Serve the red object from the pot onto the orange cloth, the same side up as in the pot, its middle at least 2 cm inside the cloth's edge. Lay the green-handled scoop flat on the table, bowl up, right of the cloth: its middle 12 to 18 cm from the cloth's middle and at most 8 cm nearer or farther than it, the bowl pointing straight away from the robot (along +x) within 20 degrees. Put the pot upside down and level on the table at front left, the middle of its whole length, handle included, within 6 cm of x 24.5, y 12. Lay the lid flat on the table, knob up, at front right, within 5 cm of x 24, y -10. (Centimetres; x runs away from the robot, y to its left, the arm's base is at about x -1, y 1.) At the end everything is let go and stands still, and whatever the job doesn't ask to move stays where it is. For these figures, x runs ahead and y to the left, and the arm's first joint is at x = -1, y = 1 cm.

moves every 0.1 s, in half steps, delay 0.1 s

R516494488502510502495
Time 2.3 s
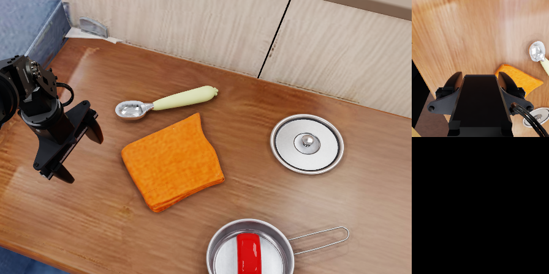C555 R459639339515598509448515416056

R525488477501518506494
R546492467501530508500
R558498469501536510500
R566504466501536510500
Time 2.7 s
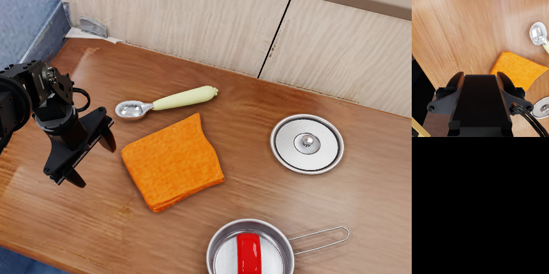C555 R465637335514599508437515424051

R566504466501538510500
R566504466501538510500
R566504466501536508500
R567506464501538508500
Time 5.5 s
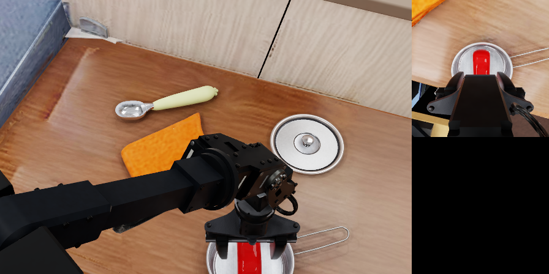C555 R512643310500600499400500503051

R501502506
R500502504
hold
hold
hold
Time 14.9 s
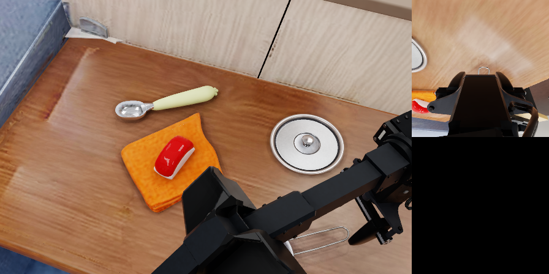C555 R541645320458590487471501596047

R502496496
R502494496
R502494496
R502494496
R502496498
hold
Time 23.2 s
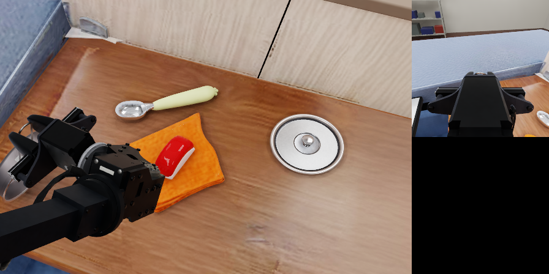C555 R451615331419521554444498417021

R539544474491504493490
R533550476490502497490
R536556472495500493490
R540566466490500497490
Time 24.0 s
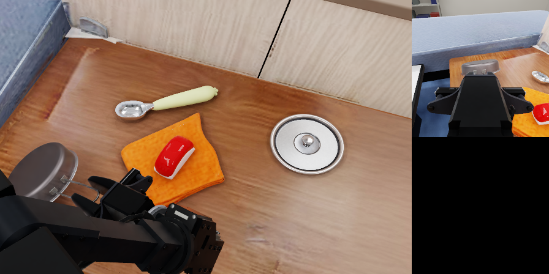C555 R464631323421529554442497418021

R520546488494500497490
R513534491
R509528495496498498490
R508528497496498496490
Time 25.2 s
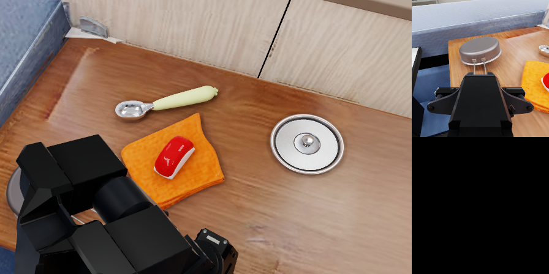C555 R467645320422532553442493419020

R506506501
R506506501
R504506500
R504504500
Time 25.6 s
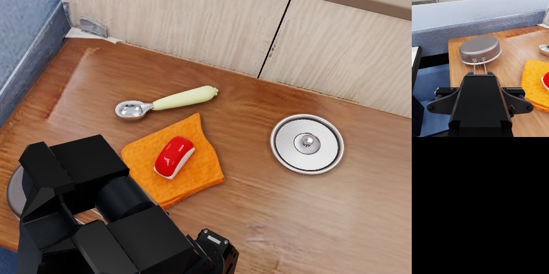C555 R467645319422533553442493419020

hold
hold
hold
hold
R502500500500500498521
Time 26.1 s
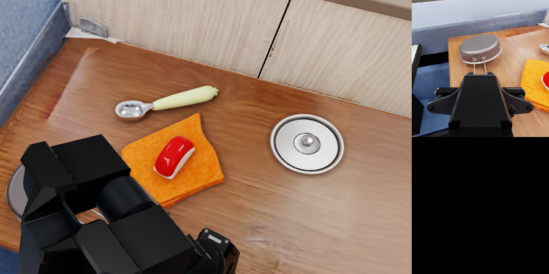C555 R467646319422534553442494418020

R502498500500500498521
R513472493495502495517
R522450486487502490500
R546442499482506480500
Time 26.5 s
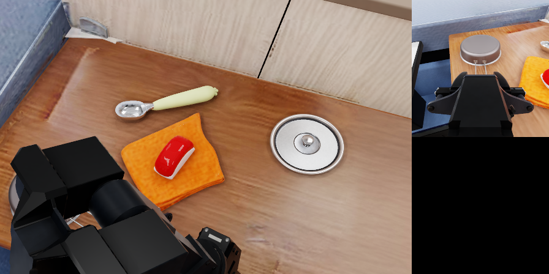C555 R470643318424541550442492419040

R563444511479506473500
R567466526481506472500
R562488538483506476500
R537498529486502484500
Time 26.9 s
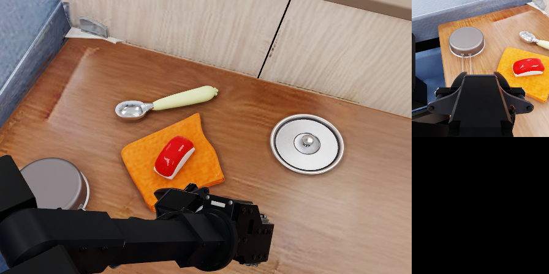C555 R485636322437562547436493424040

R537502531486502486500
R544508537480504484500
R536506534486504486500
R534506534486502484500
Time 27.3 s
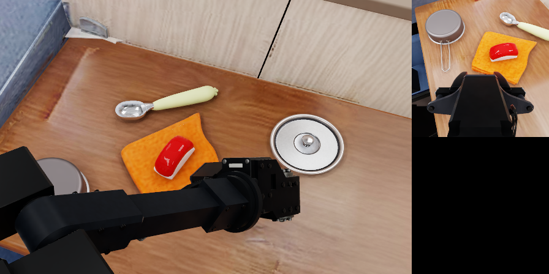C555 R493637327446573542433493426040

R544510537480504482500
R536508534486504486500
R536508536486504486500
R544510539482506482500
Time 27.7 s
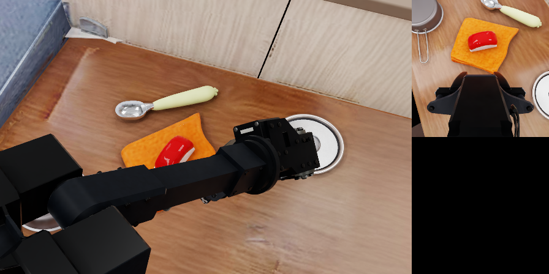C555 R504639334459584534429494430040

R534508534486504484500
R532508534486504484500
R544510539482506480500
R534510534486504486500
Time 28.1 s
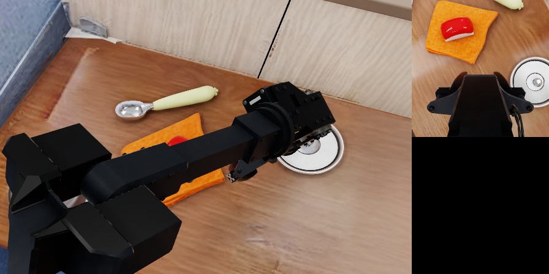C555 R515640341474593526425498434040

R532510536486504486500
R542512539482506480500
R528512532486504486500
R521514527489504491500
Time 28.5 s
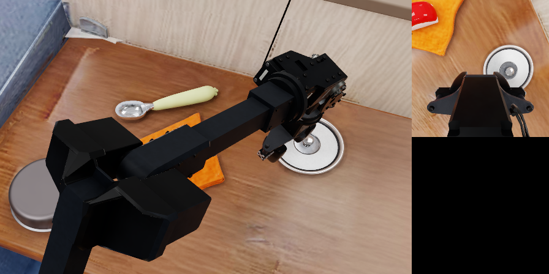C555 R524641347487597519423503437040

R523516525487506488500
R523514525487504488500
R516514522489502493500
R502510514492502497500
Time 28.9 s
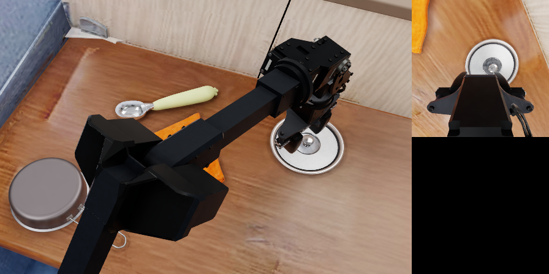C555 R531643352498599513421506439040

R501512510494502497500
R501512508494504497500
R501512506494504499500
R499512508494502499500
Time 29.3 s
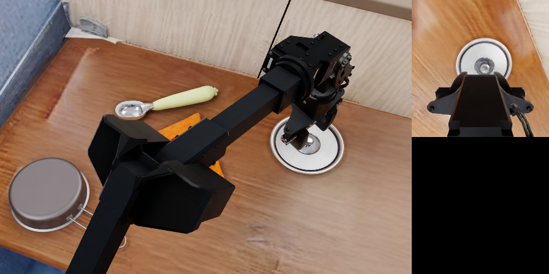C555 R534645354502599510421508440040

R499512506494502499500
R499510508494502497500
R497510506
R494506503
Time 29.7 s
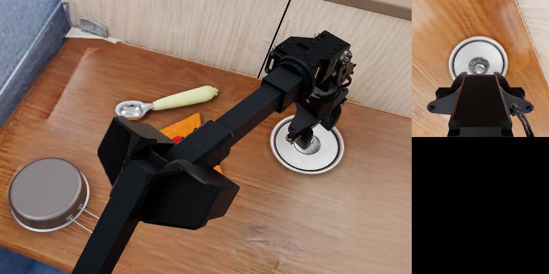C555 R536646355505600508420509440040

R490504501
R490502501
R490500501
R490500501
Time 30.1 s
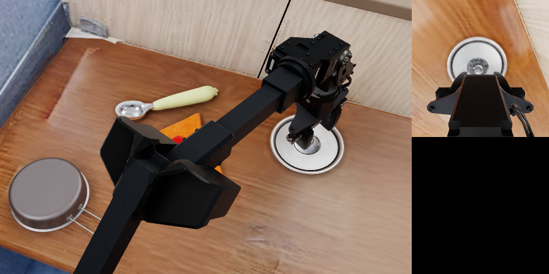C555 R537647355505600508420509440040

R490500501
R494500501
R496500500
hold
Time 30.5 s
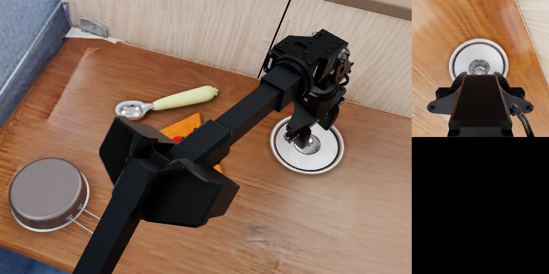C555 R536647355504600507420508440040

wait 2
R498508500
R498518502
R500518502
R502516502
R500514502
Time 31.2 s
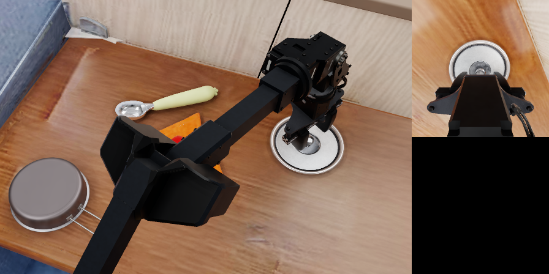C555 R535648356504600507420507440040

R502518502
R500518500
R500514500
R500508500
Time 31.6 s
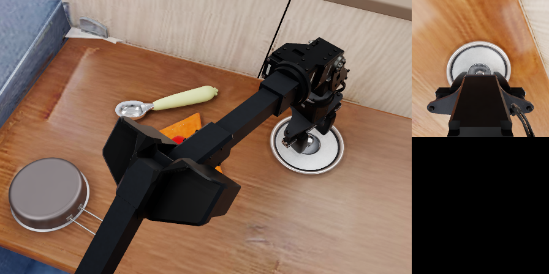C555 R535651356504600507420508440040

R500506500
R500504500
R500504500
hold
hold
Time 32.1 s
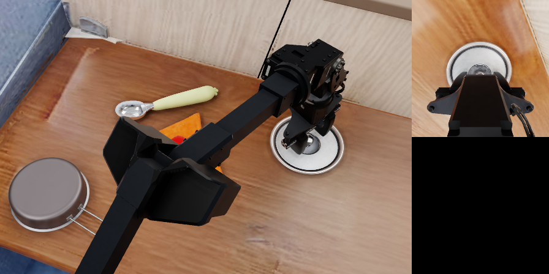C555 R535651356505600507420508440040

hold
hold
R500502500500500500460
R500500500500500500460
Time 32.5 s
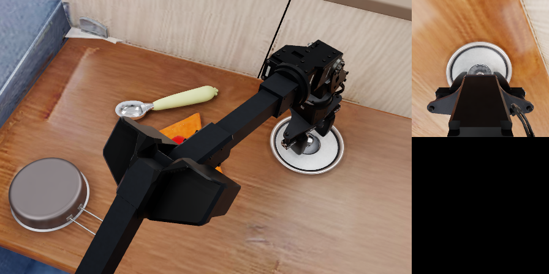C555 R535651356505600507420508440026

R500500500500500500475
R500500500500500500484
R500500500500500500484
R500500500500500500484
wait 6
R498470498
R497440494
R481434459498490500490
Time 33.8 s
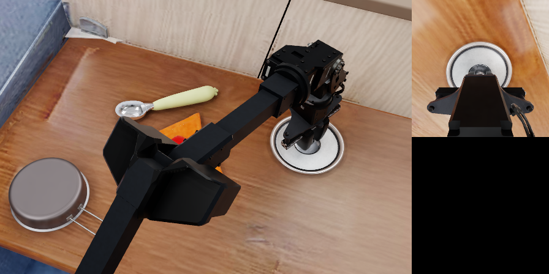C555 R535650355503600506420506440017

R470428432502482498490
R464452427502482498490
R463472437504484498490
R465488435502484500490
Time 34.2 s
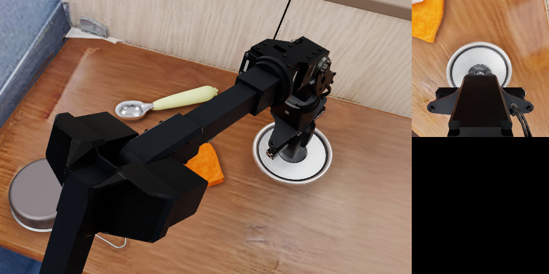C555 R526642343503600505429506430017

R479490459502492500490
R480490463504494498490
R472492450504488498490
R463492437502486502490
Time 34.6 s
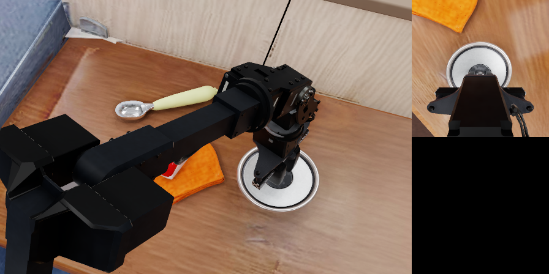C555 R521642334503600505434505425017

R480490463504492500490
R480492463504492498490
R470498450504486498490
R463498439504486500490
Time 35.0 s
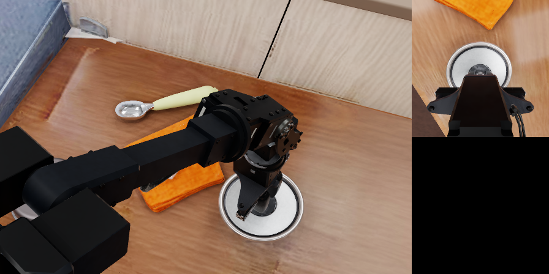C555 R515642325502600505442505419017

R480494463504494500490
R484504468502496500490
R482518468502490500490
R478520465502490500490
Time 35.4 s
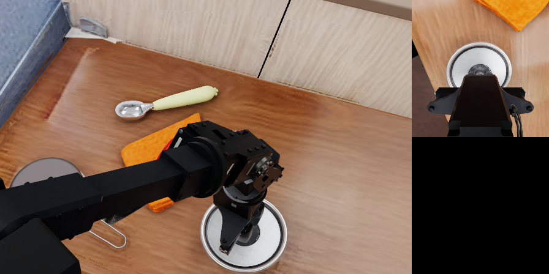C555 R510644316501600505448505415017

R483514472504494500490
R490508481
R497512492
R500514498502498498490
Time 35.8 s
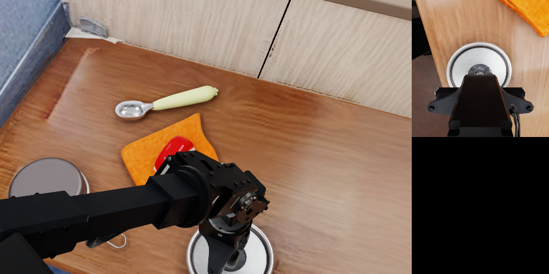C555 R507648311501600506452506413017

R500514500
R498512500
R498514500
R498514500
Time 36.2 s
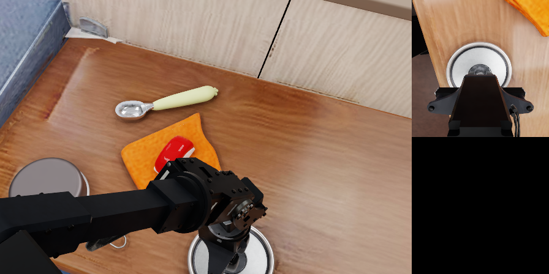C555 R507650311502600507453507412017

R498514500
R500508500
hold
hold
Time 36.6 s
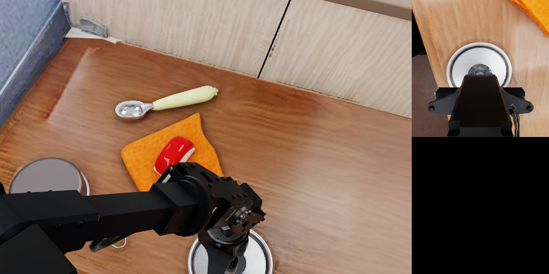C555 R507651311502600507453508412017

hold
hold
hold
R500498500500500500530
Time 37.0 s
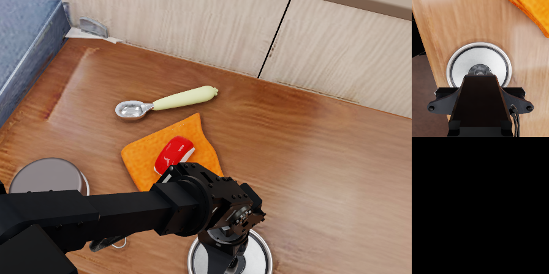C555 R507651311502600508453508412017

R500498500500500502530
R502468504500500500524
R505438507500500500506
R494426534500486498500
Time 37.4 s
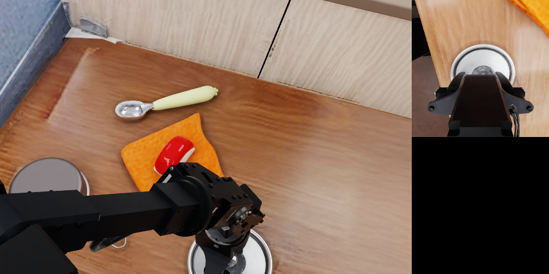C555 R505650310498600506453504412046

R486420567501474494500
R479448576499472494500
R477476578498474496500
R477490576496476498500
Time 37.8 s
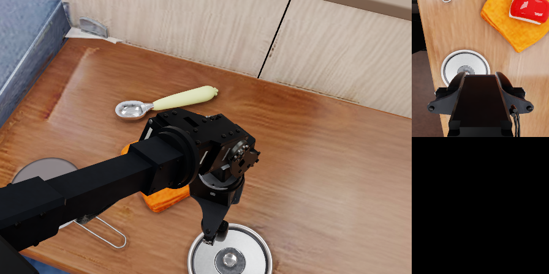C555 R503637323500600507467506406046

R486496547496486498500
R484496546496484498500
R483496558496480500500
R479498574496478498500
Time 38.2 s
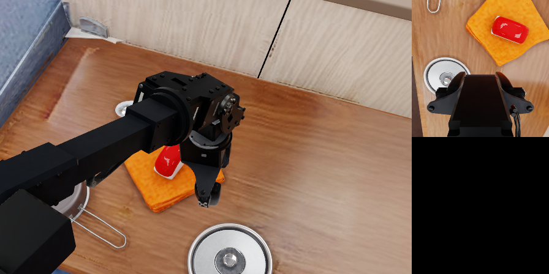C555 R500637334500600505478504403046

R484498546498486498500
R482498546498484498500
R483494558496480498500
R479496572496476498500
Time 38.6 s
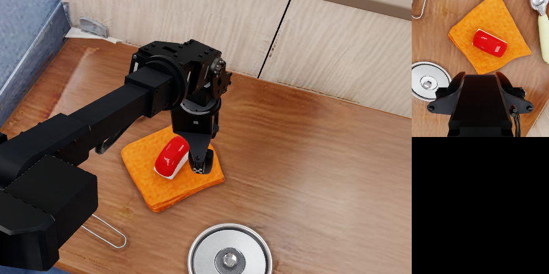C555 R498637343499600503487503401046

R484498546498484498500
R484500546498484500500
R481498560496480500500
R477500574496476498500
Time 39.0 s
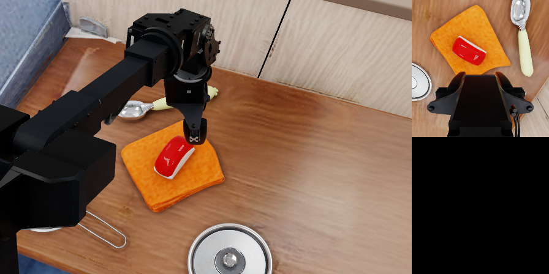C555 R495637354499600502498502400046

R480502546498482498500
R485510539498484498500
R489512545496484498500
R486514547498484498500
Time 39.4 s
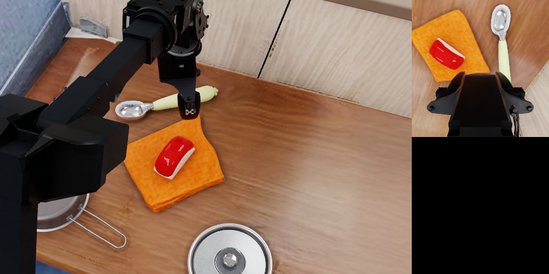C555 R492639366498600500511500401046

R483514538498486498500
R491506527498490498500
R494508519498492498500
R496510514498492498500
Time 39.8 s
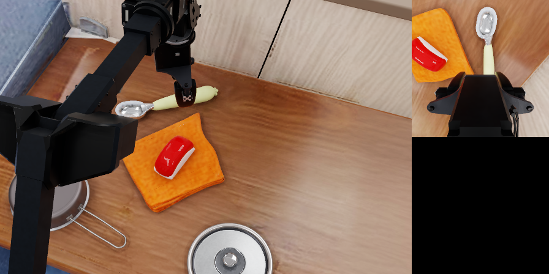C555 R490642371498600500517500402046

R495510509498494498500
R497508510498494498500
R497506510498494498500
R497506510
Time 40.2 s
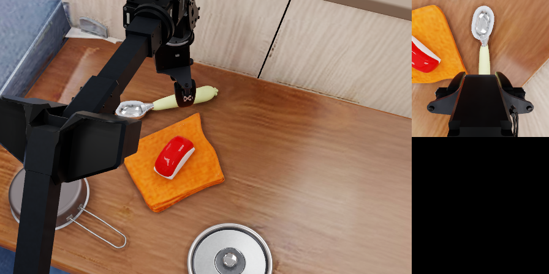C555 R489645374498600499521499402046

R497506510500494498500
R497502506
R498496504
R498494504
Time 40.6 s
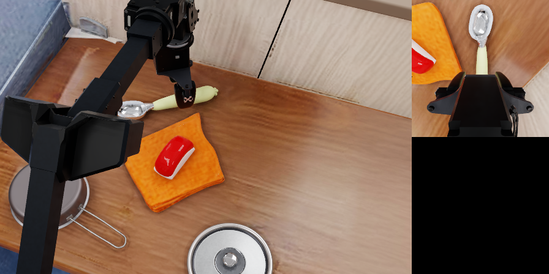C555 R489646374498600498523499403046

R500494502
R500492502
R500492504
R498494502
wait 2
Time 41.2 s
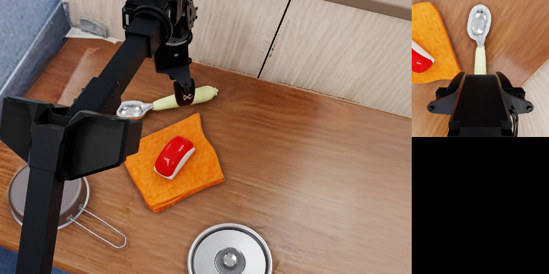C555 R489646375499600499523499403046

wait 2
R500512498
R500522500
R500522500
R500520500
R500520500
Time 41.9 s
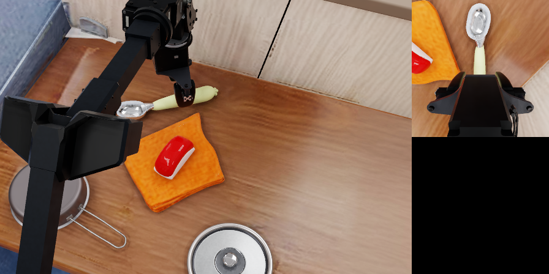C555 R489647375499600499523500403046

R500520500500502500500
R498520500
R498520500
R498516500
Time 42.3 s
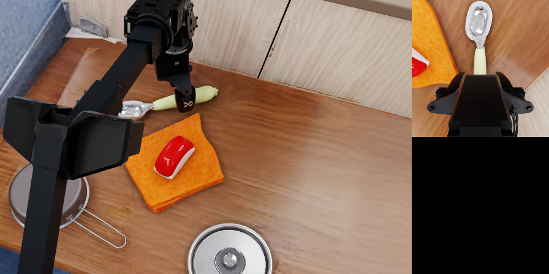C555 R489650375499600499523499403046

R500510500
R500506500
R500504500
hold
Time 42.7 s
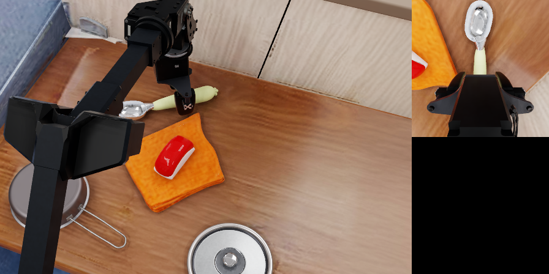C555 R489651375499600499524499403046

hold
hold
hold
hold
hold
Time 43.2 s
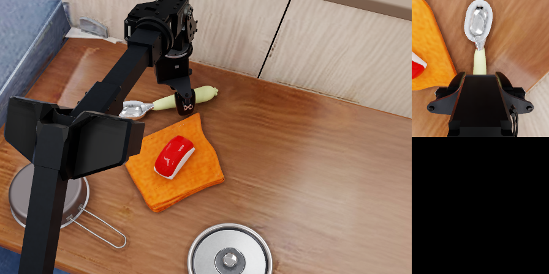C555 R489652375499600499523499403046

R500500500500500500460
R500500500500500500460
R500500500500500500468
R500500500500500500481
